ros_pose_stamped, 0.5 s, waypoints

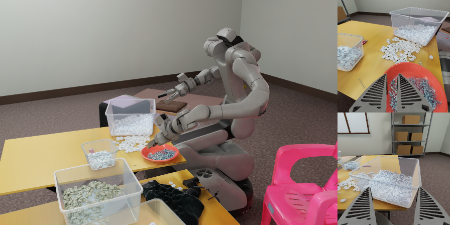R 299 -259 163, 93 0 -38, 0 -100 -1, 119. L 523 209 82, 27 -71 -65, -93 -36 1, 27. Camera 974 1683 822, -33 -88 -34, -94 35 0
right_pose: {position: {x: 0.2986, y: -0.2593, z: 0.1629}, orientation: {x: -0.830, y: 0.004, z: -0.558, w: 0.002}}
right_gripper: {position: 0.1190}
left_pose: {position: {x: 0.5230, y: 0.2089, z: 0.0817}, orientation: {x: 0.749, y: -0.512, z: 0.345, w: 0.241}}
left_gripper: {position: 0.0266}

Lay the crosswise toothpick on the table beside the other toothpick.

left_pose: {position: {x: 0.4860, y: 0.2031, z: 0.0444}, orientation: {x: 0.718, y: -0.555, z: 0.331, w: 0.258}}
left_gripper: {position: 0.0280}
